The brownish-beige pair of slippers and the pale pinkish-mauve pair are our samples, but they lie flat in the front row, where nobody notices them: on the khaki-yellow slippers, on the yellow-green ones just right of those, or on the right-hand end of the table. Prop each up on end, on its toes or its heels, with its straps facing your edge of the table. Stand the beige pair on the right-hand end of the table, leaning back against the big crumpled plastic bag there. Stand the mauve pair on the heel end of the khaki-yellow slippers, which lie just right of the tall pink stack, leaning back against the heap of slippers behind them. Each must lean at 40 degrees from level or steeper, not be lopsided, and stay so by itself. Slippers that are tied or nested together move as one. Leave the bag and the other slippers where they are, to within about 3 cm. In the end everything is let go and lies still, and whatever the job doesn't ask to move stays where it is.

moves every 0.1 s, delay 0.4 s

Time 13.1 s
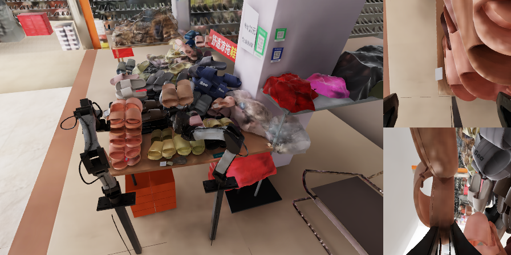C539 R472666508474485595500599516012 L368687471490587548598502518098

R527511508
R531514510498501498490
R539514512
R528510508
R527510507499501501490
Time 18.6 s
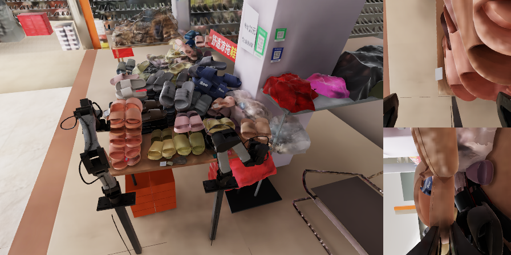C539 R598721494501504600496600496012 L368687471490587548598502518098

R500544501497499501490
R499539502497499500490
R500532503498498499490
R500530503498498499490
R499528502497499501490
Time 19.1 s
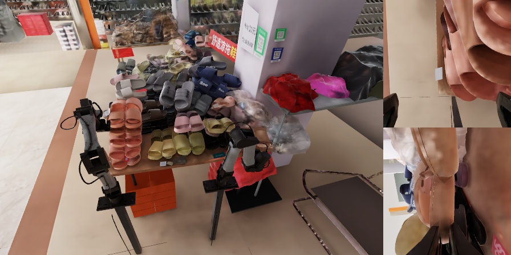C539 R600740494499509600494599491012 L368687471490587548598502518098

R497527501496500503490
R497525501496501504490
R498519499497502502490
R498517499498502502490
R497516498498502502490
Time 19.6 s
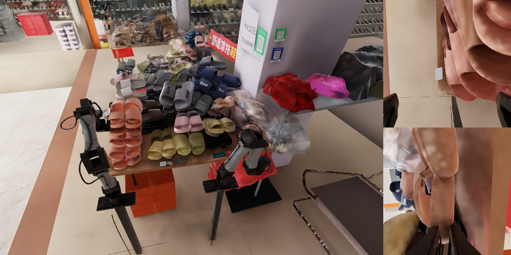C539 R601750496496511599498599489012 L368687471490587548598502518098

R497517498497502503490
R498518498497502503490
R498517498497502502490
R497515498497502503490
R497511498498502503490
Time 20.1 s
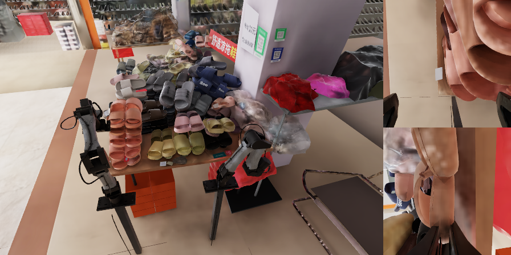C539 R601754496496512599497599488012 L368687471490587548598502518098

R497510498498502503490
R496510498498502503490
R496509498498502503490
R496508497498502503490
R497506497498501503490
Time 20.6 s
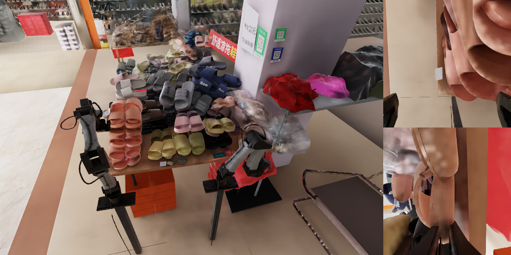C539 R601756496496513599497599487012 L368687471490587548598502518098

R496504498
R496503498
R496502498
R496502498
R497501498
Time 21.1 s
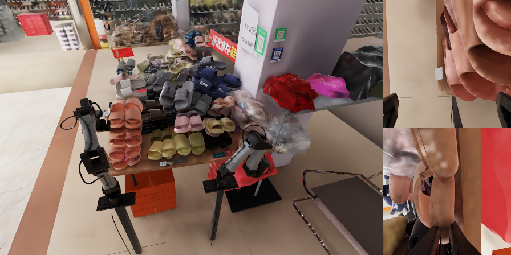C539 R601758496497515599497599485012 L368687471490587548598502518098

R497501499
R498500499
R498499500
hold
hold
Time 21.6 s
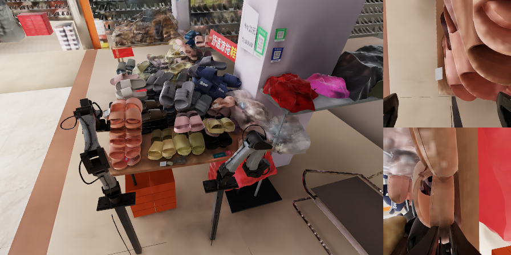C539 R601759496497515599496599485012 L368687471490587548598502518098

hold
hold
hold
R500499500501500500525
R500499500501500500525
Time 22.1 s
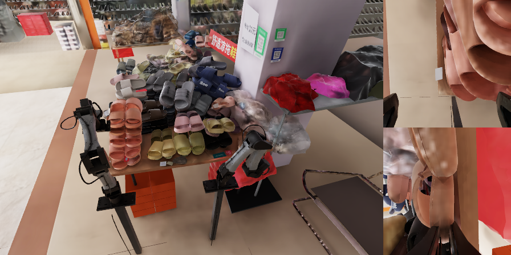C539 R600759496497515599496599484012 L368687471490587548598502518098

R501499500501500499518
R502501500
R502501501
R502502501
R501503500
R502502500
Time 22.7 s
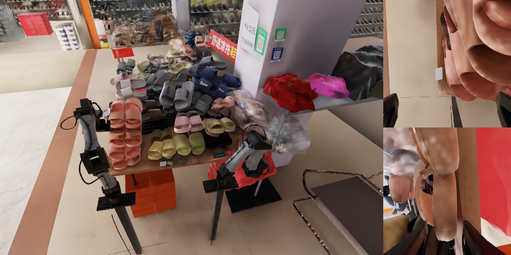C539 R599759496496515599493599485036 L368687471490587548598502518098

R502501500
R502500500
R502500500
R502500501
hold
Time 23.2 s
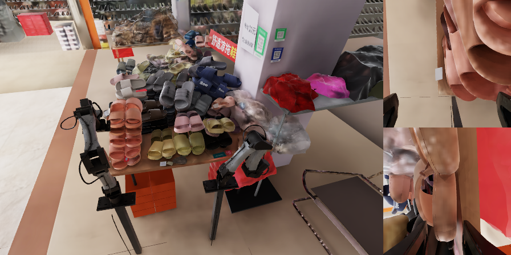C539 R599759496496514599494599485036 L368687471490587548598502518098

hold
hold
hold
R501496489495503496507
R502491479491505493507
R505475482486505485512
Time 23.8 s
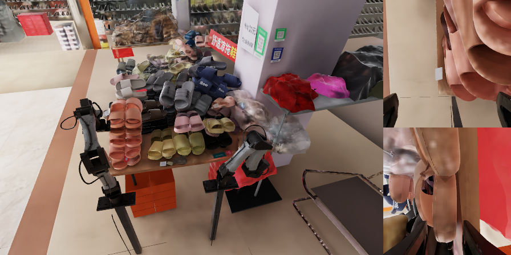C539 R600759496496514599495599485036 L368687471490587548598502518098

R506468491483503480509
R508468499479501481512
R510470504476501485509
R510473506475502488513
R510475507474504490509
R509479509474505493513
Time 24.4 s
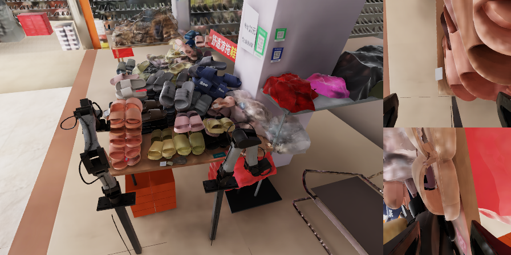C539 R598754490500531595487594469053 L368687471490587548598502518098

R509481511473506495510
R509485514473508497514
R509486516474509498510
R509490517474510499514
R509495517474510501510
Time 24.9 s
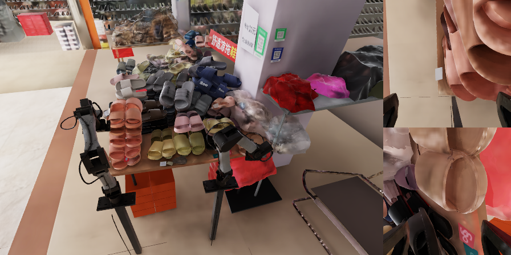C539 R597744494500560580496580440074 L368687471490587548598502518098

R508502517474509504507
R508504517475508505500
R508507516478506505500
R506508515482505505500
R505508512485504504500
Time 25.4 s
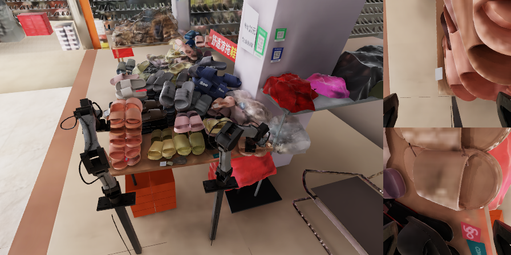C539 R596740503499584555494555417096 L368687471490587548598502518098

R504504507491504502500
R503503505492503501500
R501502504492503502500
R500504507492502502500
R500504507492502503500
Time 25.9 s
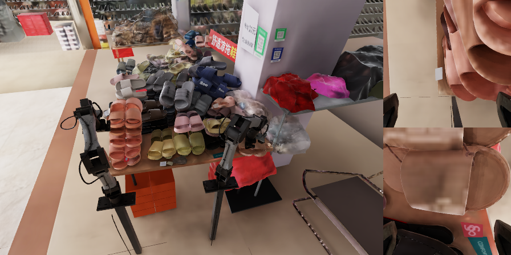C539 R597743509491594532488531406098 L368687471490587548598502518098

R500504506492502503500
R501504507493502502500
R500503504494502501500
R499501502496502500500
R500499500497502499500
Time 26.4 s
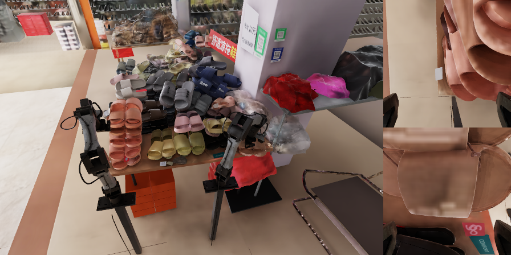C539 R598745512486596523486521403098 L368687471490587548598502518098

R500498500497501499500
R500499499497501499500
R500499499
hold
hold
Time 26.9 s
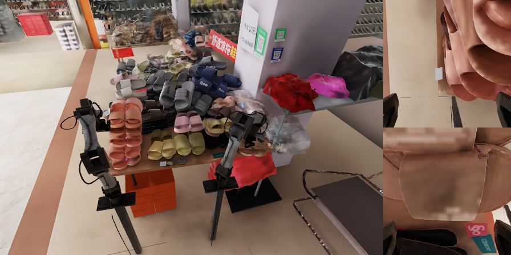C539 R598747514484597520485517403098 L368687471490587548598502518098

hold
hold
hold
R495508503501496500500
R491515504501493500500
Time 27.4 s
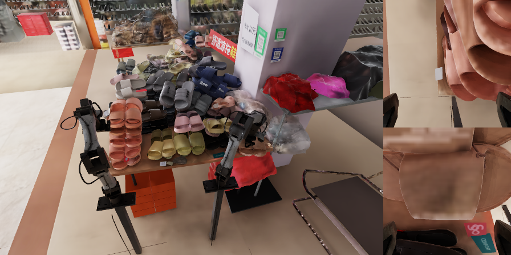C539 R598746514485597518485515402098 L368687471490587548598502518098

R490516502500493501500
R490520498498494502500
R492520498499495502500
R492520498499496502500
R492516496499496502500
R493514496499497502500
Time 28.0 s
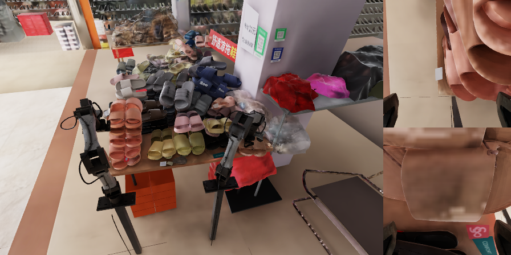C539 R597748515485597518488516402098 L368687471490587548598502518098

R494514497
R493515497
R492517496
R493515496
R494512496
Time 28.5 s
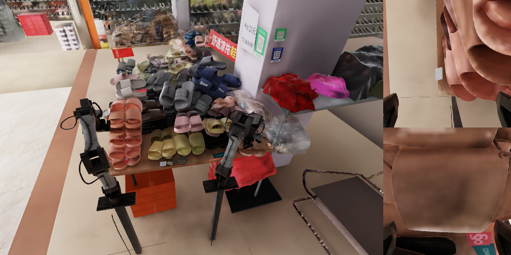C539 R596752516485597517491516402098 L368687471490587548598502518098

R494509495
R494508495
R494507495
R496504497500499501495
R498502499501499500495
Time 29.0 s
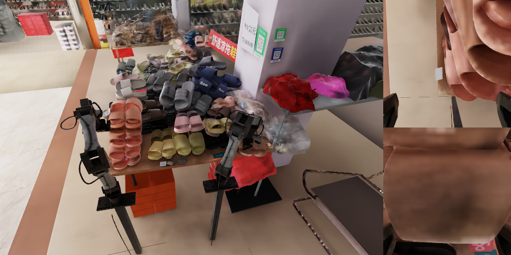C539 R595755517484597517491516402098 L368687471490587548598502518098

R499500500501499500490
R499499500500499500490
R499498500500499500490
R500498499500500500490
R500498500500500500490
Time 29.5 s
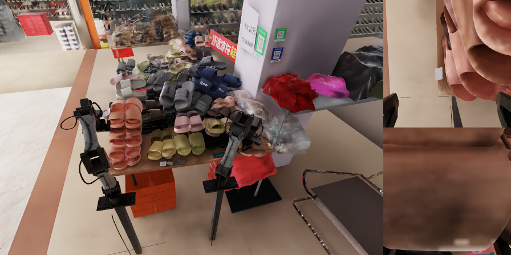C539 R594758515483597516492514401092 L368687471490587548598502518098

R500498500500500500490
R501498500500500500495
R500498500500500500495
R501498500500500500495
R501498500500500500505
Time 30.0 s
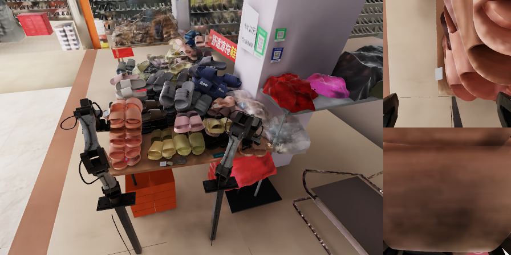C539 R594758516483597517492515401080 L368687471490587548598502518098

R501498500
R501498500
R501498501
hold
hold
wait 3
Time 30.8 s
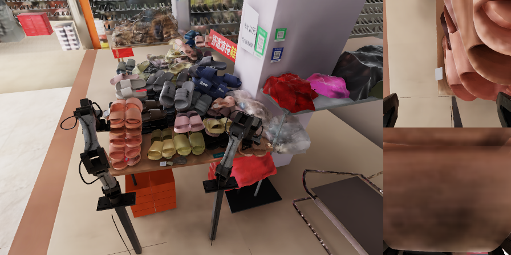C539 R594758516483597516493515401079 L368687471490587548598502518098

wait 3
R504485497508502500500
R507471493516503500500
R507462491522504500500
R509456495527503499500
R505464503528500498500
R499474508528497499500
R496482512527496499500
R496481515529495498500
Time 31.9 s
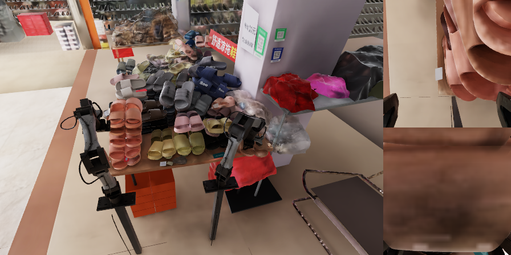C539 R596751513484595528488526404079 L368687471490587548598502518098

R498476518531494496500
R499470521533494494500
R499465523534493493500
R499460524536492492500
R500456527537492491500
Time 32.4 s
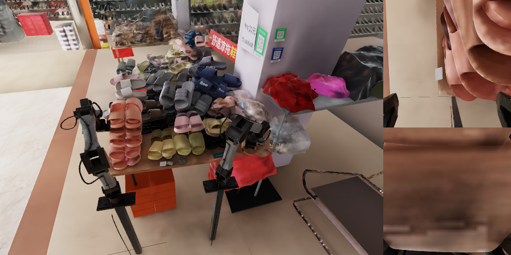C539 R599748514487583554485552416079 L368687471490587548598502518098

R498456531539489490500
R495456534539487489500
R492454536540485488500
R490457542538482485500
R481471539532480488500
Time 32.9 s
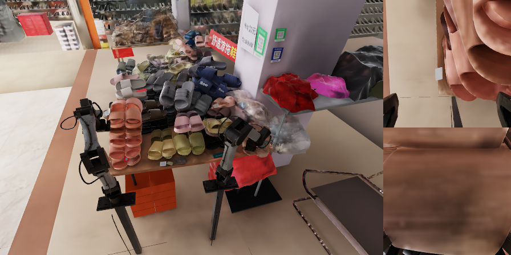C539 R602748516495566575480573434080 L368687471490587548598502518098

R476504515515486503500
R483517507507492506500
R485519507502494505500
R487514507501495503500
R488512506500495501500
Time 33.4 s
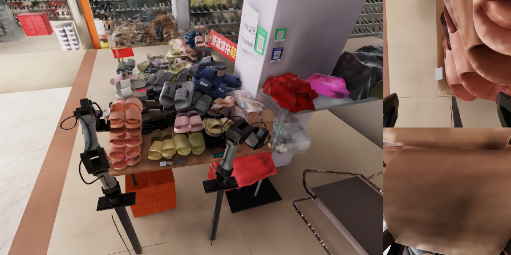C539 R606733529498526597502597475079 L368687471490587548598502518098

R488512506499495501500
R489513507498496502500
R489514507497496502500
R489515507495496502500
R490514506496497502500
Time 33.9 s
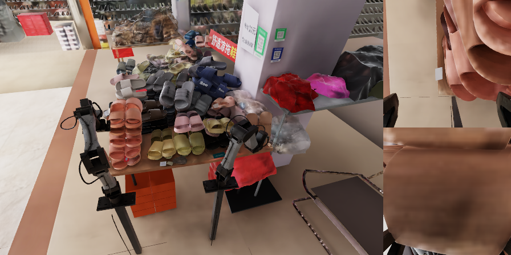C539 R605738531495522597499597478079 L368687471490587548598502518098

R491514507495497502500
R491516507493498503500
R492514506494498503500
R491513505496499503500
R490512504497499503500
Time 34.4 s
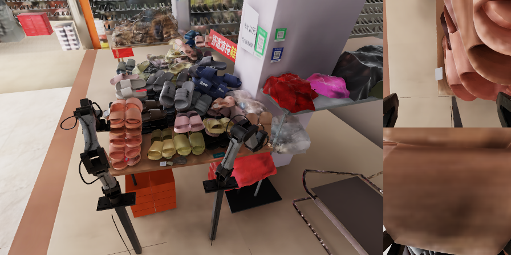C539 R605739533493524597500597475079 L368687471490587548598502518098

R492512503497499503500
R492511502497499503500
R492511502498499503500
R493510502498499503500
R494509501498499503500
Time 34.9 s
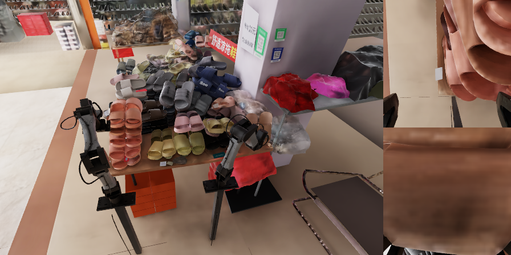C539 R605740534492528596500596472079 L368687471490587548598502518098

R495506500499499503500
R496504499
R498502498
R499500498
R499500498
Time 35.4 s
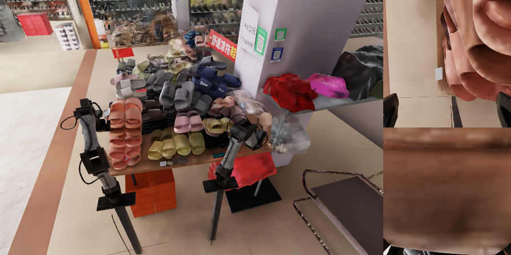C539 R603742535492529595500596470079 L368687471490587548598502518098

R499499498
R500499498
R500499498
R500498499
R500498499
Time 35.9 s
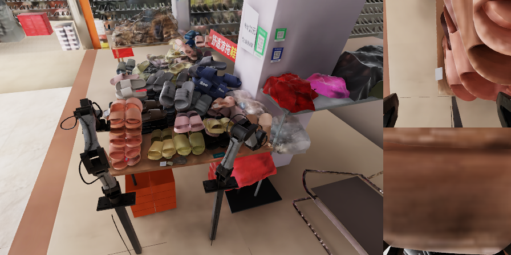C539 R603743535491530595498595470079 L368687471490587548598502518098

R500498499
R500498499
R501499499500500499514
R501500499
R501500498500500499514
R503502498500501499506
R503502498
R504502499
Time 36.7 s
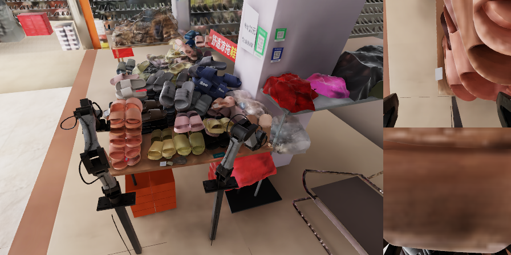C539 R602744535490530595497595469088 L368687471490587548598502518098

R504501500
R505500500
R505500500
R505500500
R505501500
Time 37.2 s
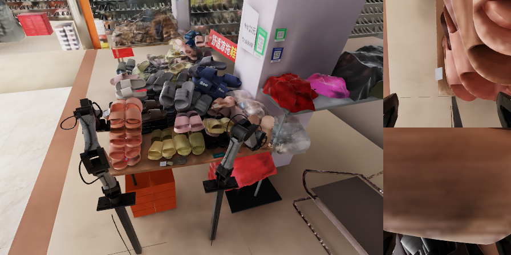C539 R601744534488530595496595469098 L368687471490587548598502518098

R504501500
R503501500
R503501500
R503501500
R502501500
R502501500
hold
R502499494 L515500498502505503495
R502497488 L530499496503510507495
R502496485 L534499494504510508500
R501491480 L533498492505509509494
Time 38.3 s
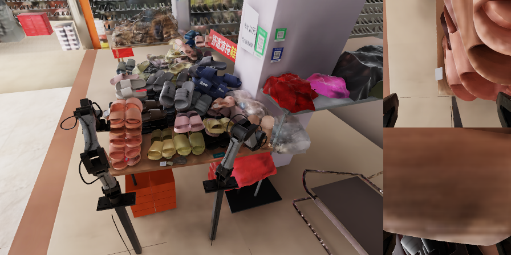C539 R601744534489530595497595470098 L368687471490587548598502518098

R500487476 L533501493504508510494
R500486475 L529503494503507510500
R499483471502498499500 L528503494504506510495
R497479467503496498500 L529502494505506511495
R496475469505495497500 L526502494504505510500
